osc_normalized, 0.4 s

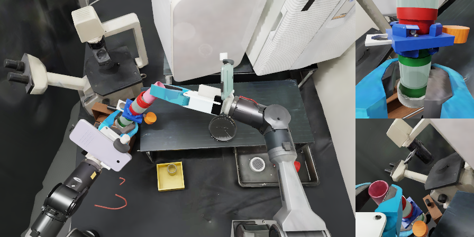R 381 -9 365, 47 87 -12, 57 -41 -71, 34. L 370 107 215, 82 -42 -40, -57 -72 -41, 33. Camera 57 -44 910, 40 -2 -92, -5 -100 0

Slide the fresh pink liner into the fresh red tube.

[0.022, -0.002, -0.025, 0.000, 0.000, 0.000, 0.46, 0.000, 0.000, 0.000, 0.000, 0.000, 0.000, 1.00]
